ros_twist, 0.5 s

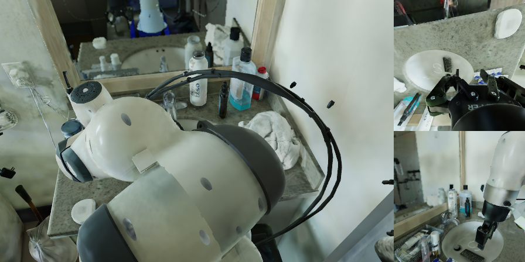R 358 165 134, 20 -4 -98, 12 99 -2, 64. Camera -218 20 867, 67 -10 -74, -15 -99 0

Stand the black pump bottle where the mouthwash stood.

twist: {linear: {x: 0.061, y: -0.095, z: 0.026}, angular: {x: -0.02, y: -0.12, z: -0.08}}
gripper: {position: 0.056}
